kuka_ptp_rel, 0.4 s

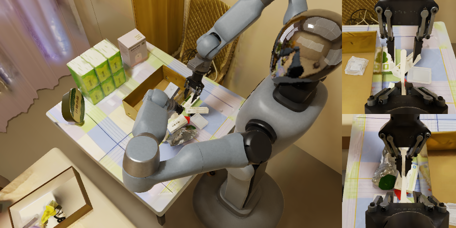R joints -104 -72 68 114 97 -23 -22, 370 18 189, 1 33 -94, 100 -2 0, 40. L joints 121 35 -75 -116 -64 20 35, 372 67 163, 0 -57 -82, -100 1 0, 9. Camera -27 612 1170, 35 -41 -84, -76 -66 0

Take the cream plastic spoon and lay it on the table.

R: PTP_REL {A1 -2.25, A2 -1.30, A3 -0.02, A4 -0.36, A5 0.61, A6 0.62, A7 2.44}
R: GRIP(0.0)
L: PTP_REL {A1 -0.01, A2 -0.05, A3 0.05, A4 -0.05, A5 0.00, A6 0.00, A7 0.00}
L: GRIP(0.0)
